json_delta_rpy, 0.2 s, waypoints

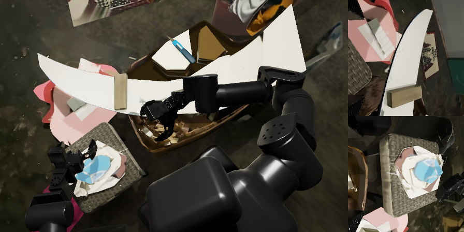R 347 -29 142, 11 68 -73, 99 -15 1, 82. L 501 198 131, 63 -48 -61, -60 -80 2, 82. Camera 151 -6 1142, 16 -14 -98, -65 -76 0

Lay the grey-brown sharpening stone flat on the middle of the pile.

{"right": {"position": {"x": -9.9, "y": -57.5, "z": 0.0}, "rotation": {"roll": -2.3, "pitch": 0.5, "yaw": 1.6}}, "left": {"position": {"x": 25.9, "y": -61.9, "z": 10.0}, "rotation": {"roll": -0.3, "pitch": -2.6, "yaw": 1.7}}}
